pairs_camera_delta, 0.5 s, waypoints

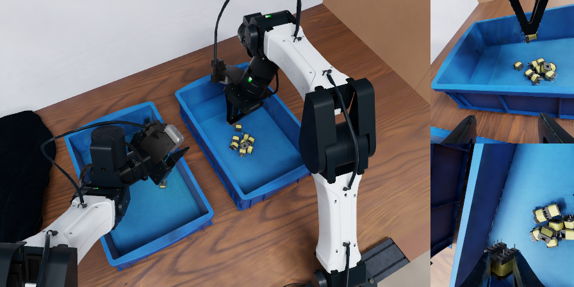R 42 -60 845, -37 62 69, 66 -36 67, 14. L -84 -2 803, 63 -40 67, 64 75 -16, 46. Camera 834, 0 -53 -85

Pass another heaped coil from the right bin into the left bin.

R: position x=-11 y=-14 z=-18 rotation rx=-2.3 ry=-2.1 rz=+6.2 grip=-5 | L: position x=+64 y=-33 z=+19 rotation rx=+2.2 ry=+12.4 rz=-1.0 grip=+1
